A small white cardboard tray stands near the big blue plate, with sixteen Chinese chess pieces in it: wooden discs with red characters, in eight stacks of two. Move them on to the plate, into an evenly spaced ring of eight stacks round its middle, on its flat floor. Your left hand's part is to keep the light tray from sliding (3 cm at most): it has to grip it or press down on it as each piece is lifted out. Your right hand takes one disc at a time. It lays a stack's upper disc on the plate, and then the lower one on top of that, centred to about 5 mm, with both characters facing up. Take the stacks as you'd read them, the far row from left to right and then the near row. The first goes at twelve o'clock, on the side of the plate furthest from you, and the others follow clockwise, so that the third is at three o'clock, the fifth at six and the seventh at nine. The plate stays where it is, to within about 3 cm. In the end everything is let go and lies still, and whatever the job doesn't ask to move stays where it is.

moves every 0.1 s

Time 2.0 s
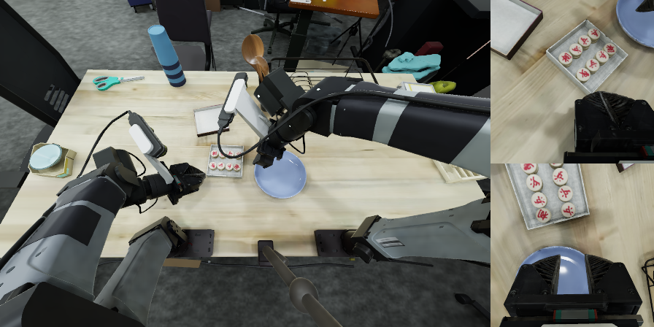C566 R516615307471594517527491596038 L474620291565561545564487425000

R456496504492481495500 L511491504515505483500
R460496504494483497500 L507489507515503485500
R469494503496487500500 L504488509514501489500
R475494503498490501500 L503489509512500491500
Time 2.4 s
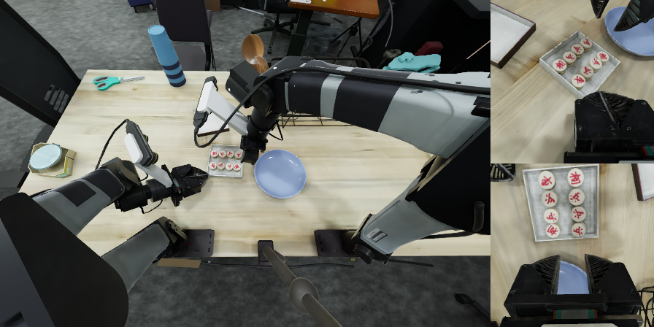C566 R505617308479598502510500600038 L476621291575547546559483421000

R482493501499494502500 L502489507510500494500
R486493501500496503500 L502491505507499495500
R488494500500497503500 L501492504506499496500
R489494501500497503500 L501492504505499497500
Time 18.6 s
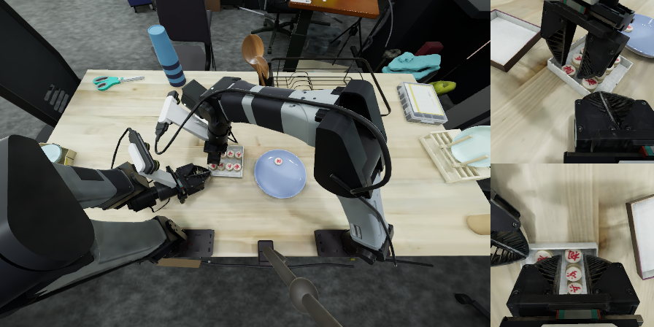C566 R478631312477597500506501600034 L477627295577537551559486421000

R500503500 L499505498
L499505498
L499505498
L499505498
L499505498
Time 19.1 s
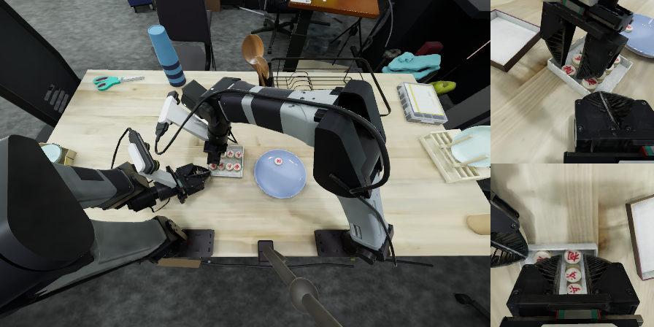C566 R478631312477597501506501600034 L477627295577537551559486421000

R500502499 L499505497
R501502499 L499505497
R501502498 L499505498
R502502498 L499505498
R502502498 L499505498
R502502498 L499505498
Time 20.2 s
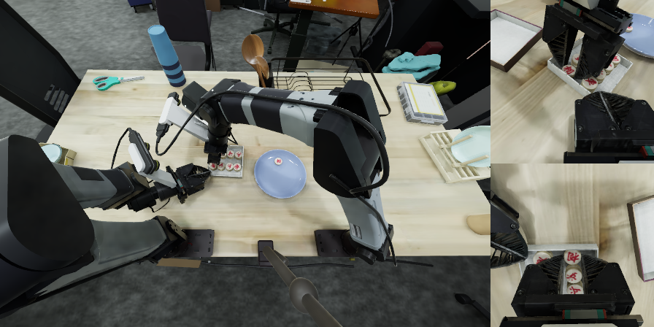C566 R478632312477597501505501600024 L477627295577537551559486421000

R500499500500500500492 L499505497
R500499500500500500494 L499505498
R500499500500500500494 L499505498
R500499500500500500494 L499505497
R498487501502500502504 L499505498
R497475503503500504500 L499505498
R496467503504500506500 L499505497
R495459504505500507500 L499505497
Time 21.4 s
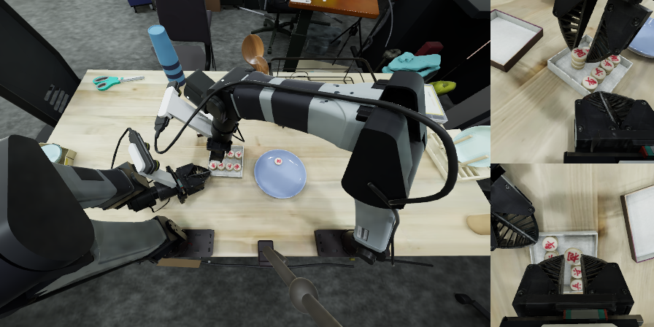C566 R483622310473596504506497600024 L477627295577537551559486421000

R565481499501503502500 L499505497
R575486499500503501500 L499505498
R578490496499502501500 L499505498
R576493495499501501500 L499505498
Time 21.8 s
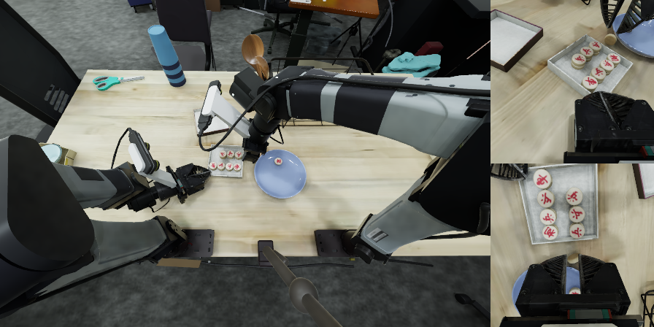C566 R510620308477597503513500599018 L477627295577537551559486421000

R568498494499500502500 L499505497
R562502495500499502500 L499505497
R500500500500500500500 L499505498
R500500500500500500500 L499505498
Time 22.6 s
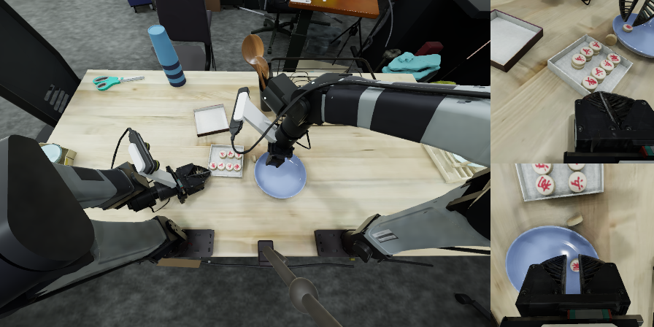C566 R524623305480598501515502599018 L477627295577537551559486421000

R503496504 L499505497
R499491506501498501490 L499505498
R494487507502494500490 L499505498
R484489511503487500495 L499505497
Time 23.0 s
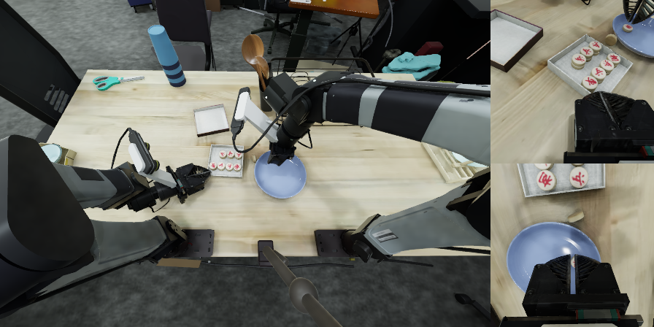C566 R526622305481598500514503599006 L477627295577537551559486421000

R474492518505481500500 L499505497
R474501516504479499500 L499505498
R476506511503479498500 L499505498
R483504508502485499500 L499505497
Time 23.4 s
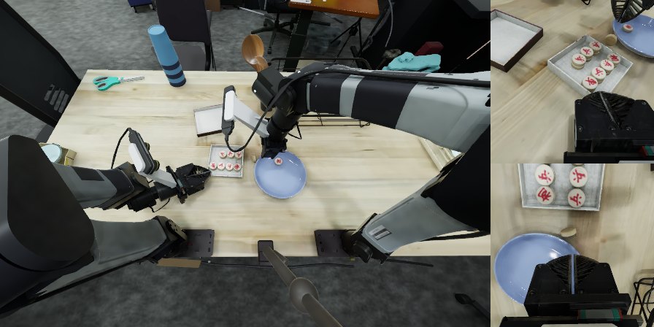C566 R519622310481598500497500600003 L477627295577537551559486421000

R489501506502490499500 L499505497
R492499504502494500500 L499505498
R493498503502496500500 L499505498
R492498503502497500500 L499505497
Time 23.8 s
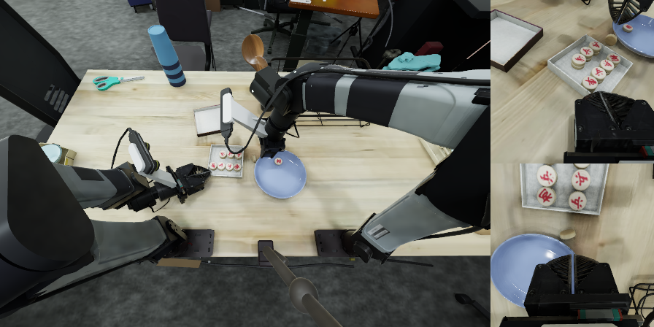C566 R519623310482598499493499600003 L477627295577537551559486421000

R492498503502497500500 L499505497
R492498503501497500500 L499505498
R494498504 L499505498
R497499502 L499505497
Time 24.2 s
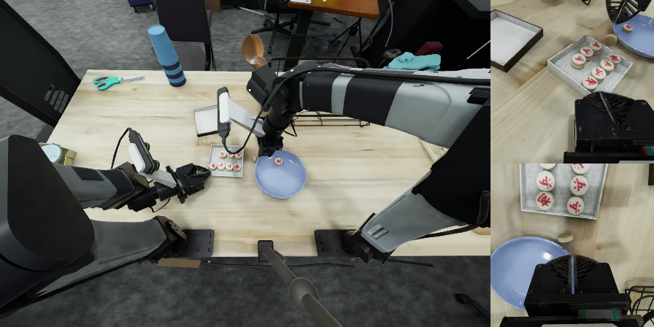C566 R517622311481598500491498600003 L477627295577537551559486421000

L499505497
L499505498
L499505498
L499505498
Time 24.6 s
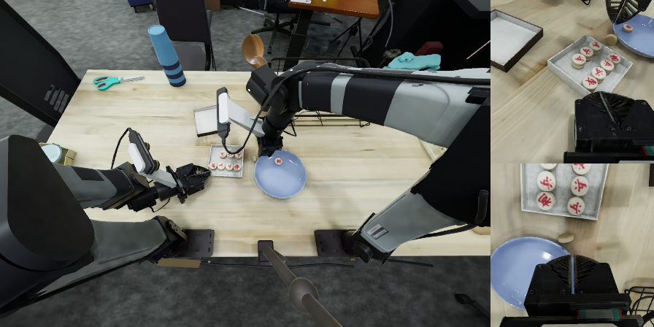C566 R517622311482598500490498600003 L477627295577537551559486421000

L499505497
R496501496 L499505497
R492503491499500500500 L499505498
R493507492498500499500 L499505498
R496511495497502498500 L499505497
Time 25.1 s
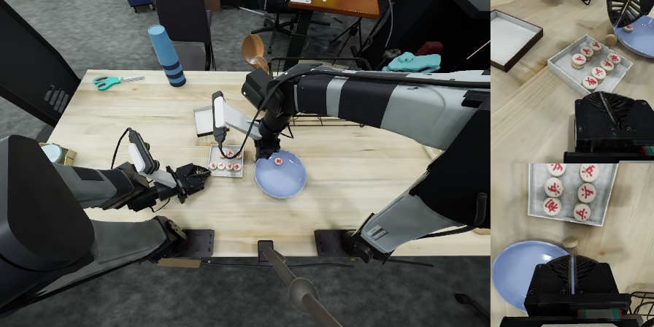C566 R515623309482598499488499599003 L477627295577537551559486421000

R500513499497503498500 L499505497
R500511501498503499500 L499505498
R499506502 L499505498
R498505502 L499505497
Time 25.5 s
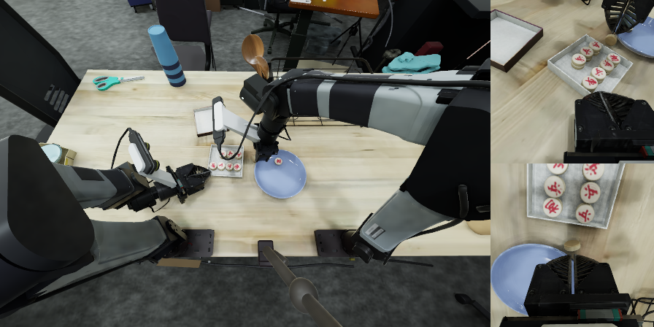C566 R515627308485599496488502599003 L477627295577537551559486421000

R499503502 L499505497
R499502501 L499505498
R500502501 L499505498
R500502501 L499505497
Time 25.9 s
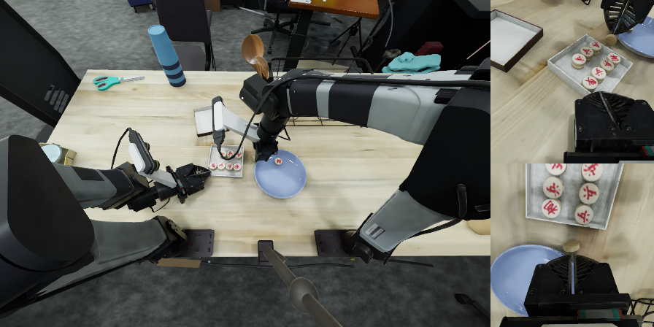C566 R515627308484599497489502599003 L477627295577537551559486421000

R500502501 L499505497
R500502500 L499505497
R501502499 L499505497
R501502499 L499505498
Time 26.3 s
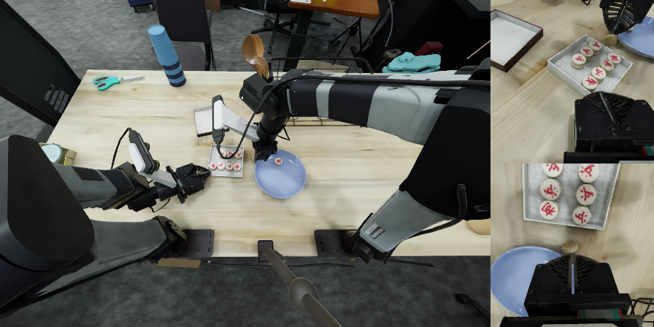C566 R514627309484599497490501599003 L477627295577537551559486421000

R501502499 L499505498
R502502499 L499505497
R502502498 L499505497
R502502498 L499505498
R502502498 L499505498
R502502498 L499505497
R501501499 L499505497
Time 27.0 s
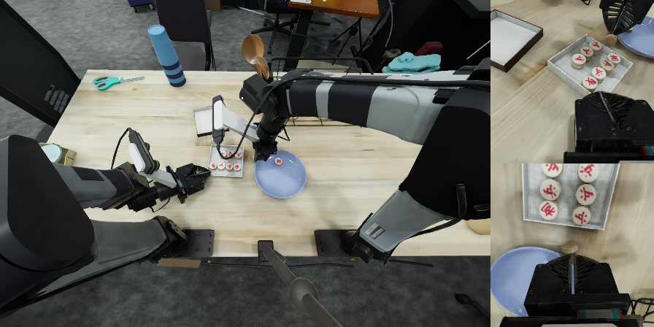C566 R514627309484599497490501600003 L477627295577537551559486421000

L499505497
L499505498
L499505498
L499505497
L499505497
L499505498
L499505498
R499501499 L499505497
R498501498 L499505497
R496501498 L499505498
R494500498 L499505498
R492500497 L499505497
R490500497 L499505497
R489500497 L499505498
R488500498 L499505498
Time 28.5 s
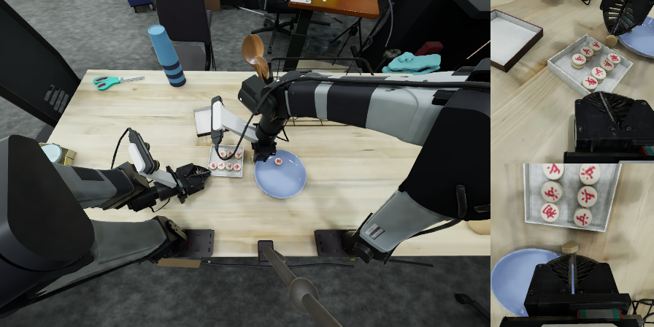C566 R514627308484599497491501600003 L477627295577537551559486421000

R488491500501499501500 L499505497
R489483502503499503500 L499505497
R489478503505505505533 L499505497
R488474505506511506533 L499505497
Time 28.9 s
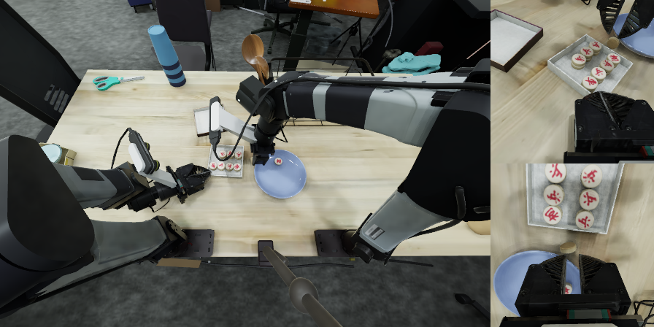C566 R513627307484599497493502600026 L477627295577537551559486421000

R488479502505523506516 L499505498
R490486502505532506500 L499505498
R494493501502534504500 L499505497
R497496501501532503500 L499505497
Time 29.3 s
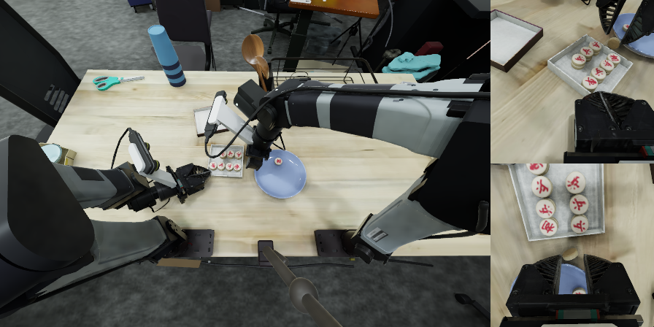C566 R510627306481598503519501598035 L477627295577537551559486421000

R497493504502523503500 L499505498
R496490505504514502500 L499505498
R495486506505507503500 L499505497
R495485506505504503500 L499505497
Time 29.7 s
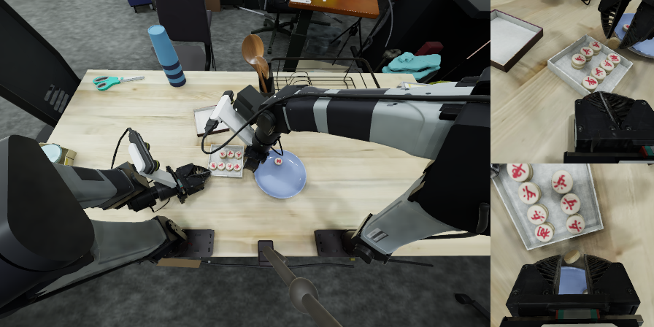C566 R511629306482598504533502594035 L477627295577537551559486421000

R496485506505502502500 L499505498
R495484506505501502500 L499505497
R495484506506501503500 L499505497
R495484506506501503500 L499505498
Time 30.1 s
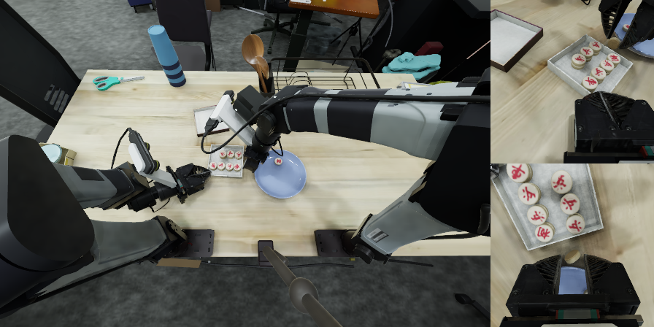C566 R510628306481598505534502594035 L477627295577537551559486421000

R496485506505500502500 L499505498
R498490504503500501500 L499505497
R498496503 L499505497
R498497502 L499505498
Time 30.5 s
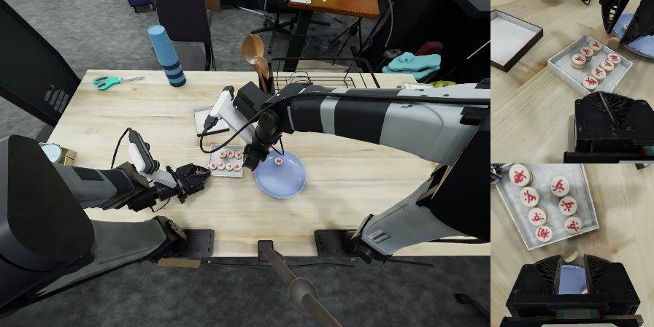C566 R510626307480598508534499594035 L477627295577537551559486421000

R498497502 L499505498
R498497502 L499505497
R498497502 L499505497
R498497502 L499505497
R498497502 L499505497
R499498501 L499505498
L499505498
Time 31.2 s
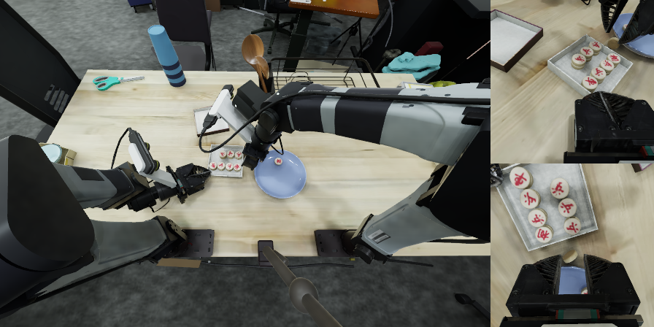C566 R509625307480598509534499594035 L477627295577537551559486421000

L499505497
L499505497
R500495499500497498500 L499505498
R501490499499494496500 L499505497
R499491499499488494500 L499505497
R499497500499482491500 L499505497
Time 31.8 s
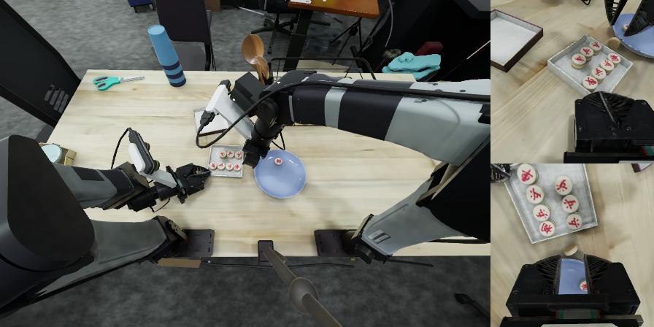C566 R510621307482598507531499595035 L477627295577537551559486421000

R500509498498481490500 L499505497
R502520498498482489500 L499505497
R504523497498487491500 L499505498
R503520498498491494500 L499505498
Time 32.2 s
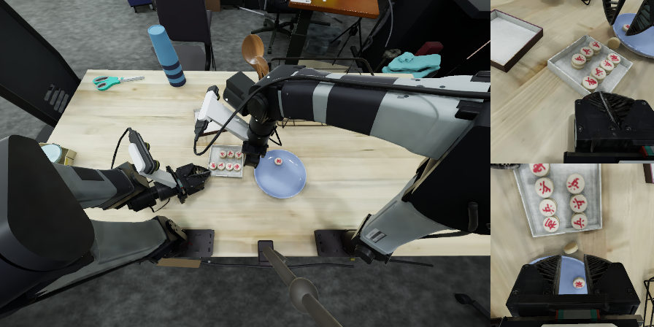C566 R510621306489599504515498599035 L477627295577537551559486421000

R502516499498495496500 L499505497
R502515499498497496500 L499505497
R502515499498498496500 L499505498
R502514499498498497500 L499505497
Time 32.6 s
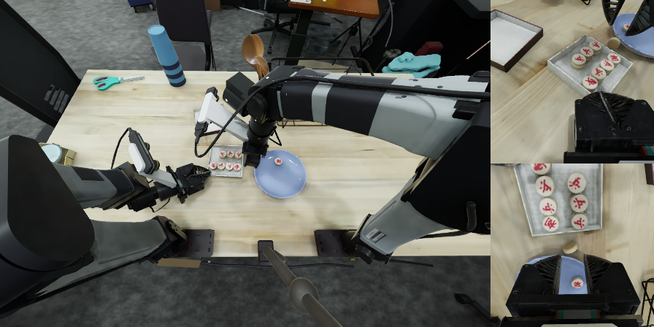C566 R510621306490599504513497599035 L477627295577537551559486421000

R501514499498498497500 L499505497
R501512498498498497500 L499505497
R501508499 L499505497
R500503500 L499505498
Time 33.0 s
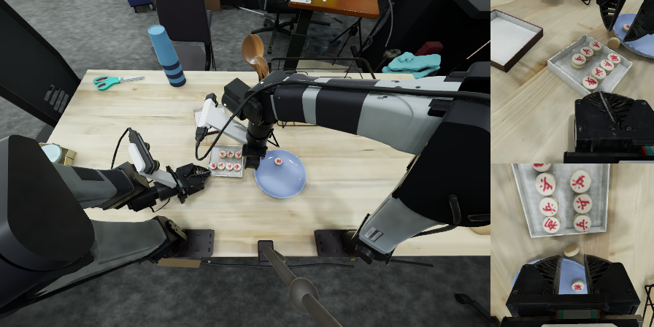C566 R510625306493600502511499599035 L477627295577537551559486421000

L499505498
L499505497
L499505497
R499504499 L499505497
R499508498498500499500 L499505497
R499513498498500498500 L499505498
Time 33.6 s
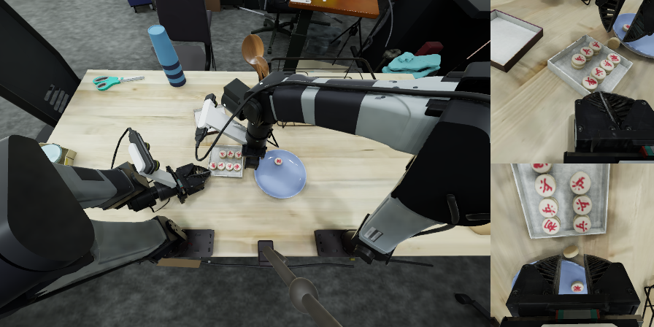C566 R510625306492600502511498599035 L477627295577537551559486421000

R500517498497500497500 L499505498
R499514500 L499505497
R499510501 L499505497
R499504501 L499505497
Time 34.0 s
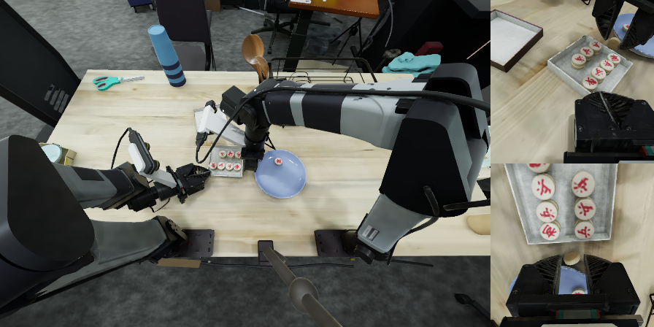C566 R510630306495600500511501599035 L477627295577537551559486421000

L499505498
L499505498
L499505497
L499505497
L499505497
R501502499 L499505497
R501502499 L499505497
R501502498 L499505497
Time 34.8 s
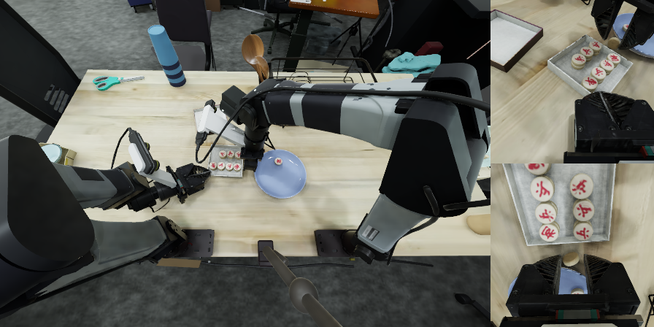C566 R510630306495600500511500599035 L477627295577537551559486421000

R502502498 L499505497
R502502498 L499505497
R502502498 L499505498
R502502498 L499505497
R502502498 L499505497
R502501498 L499505498
R501501499 L499505497
L499505497
L499505497
R501500499499500500484 L499505497
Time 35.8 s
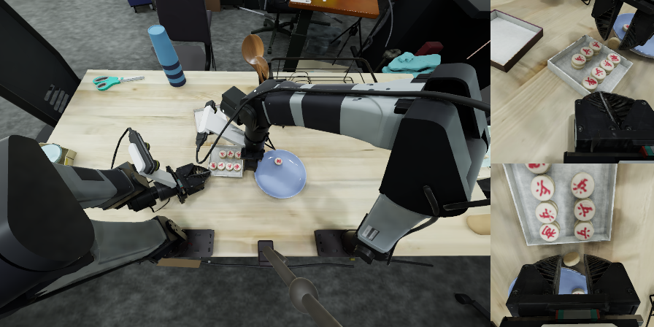C566 R510630306495600500511500599031 L477627295577537551559486421000

R500500499499501500484 L499505498
R500500500499500500491 L499505497
L499505497
L499505497
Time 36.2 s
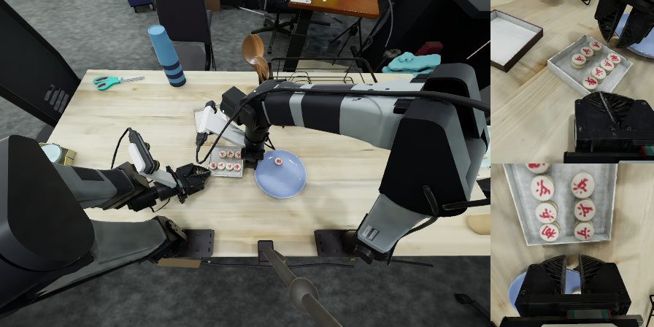C566 R510630306495600500511501599019 L477627295577537551559486421000

L499505497
L499505497
L499505497
L499505497
R499498501 L499505497
R498498501 L499505497
R498498501 L499505497
R498498501 L499505497
R498498501 L499505498
R498498501 L499505497
R498498501 L499505497
R499499500 L499505497
R499499500 L499505497
L499505498
L499505497
R499499500501500500506 L499505497
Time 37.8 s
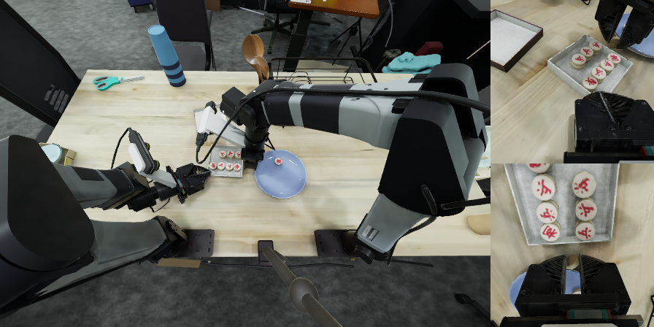C566 R510631305495600499511501599020 L477627295577537551559486421000

R499499500501500500506 L499505497
L499505497
L499505497
L499505497
L499505498
R499489503503500502500 L499505497
R497479504505501504500 L499505497
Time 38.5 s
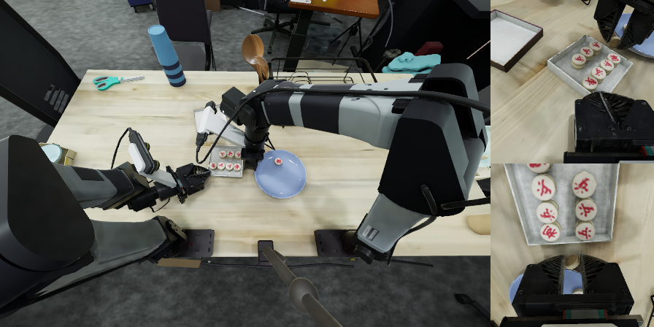C566 R510630306495600499511501599024 L477627295577537551559486421000

R496471505506500506500 L499505498
R496464506508500507500 L499505498
R496464506507503507500 L499505497
R497467505507506506500 L499505497
